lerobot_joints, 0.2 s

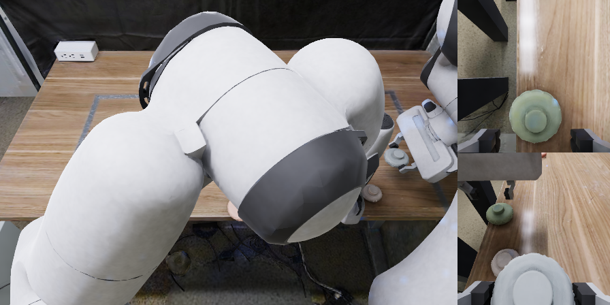R joints 7 23 -36 -134 52 119 -114, 411 -397 105, 0 57 -82, 100 0 0, 62. L joints -70 33 13 -121 -15 152 -90, 323 -223 66, 1 0 -100, 100 -1 1, 58. Camera -98 54 781, 62 -1 -79, -2 -100 0
{"right_j1.pos": 7.1, "right_j2.pos": 22.6, "right_j3.pos": -35.8, "right_j4.pos": -134.2, "right_j5.pos": 51.5, "right_j6.pos": 119.5, "right_j7.pos": -113.7, "right_grip.pos": 79, "left_j1.pos": -69.7, "left_j2.pos": 32.7, "left_j3.pos": 13.1, "left_j4.pos": -120.9, "left_j5.pos": -14.7, "left_j6.pos": 152.1, "left_j7.pos": -90.4, "left_grip.pos": 74}

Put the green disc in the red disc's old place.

{"right_j1.pos": 7.1, "right_j2.pos": 22.6, "right_j3.pos": -35.8, "right_j4.pos": -134.2, "right_j5.pos": 51.5, "right_j6.pos": 119.5, "right_j7.pos": -113.7, "right_grip.pos": 26, "left_j1.pos": -69.4, "left_j2.pos": 33.6, "left_j3.pos": 12.7, "left_j4.pos": -120.6, "left_j5.pos": -15.1, "left_j6.pos": 152.9, "left_j7.pos": -90.0, "left_grip.pos": 74}
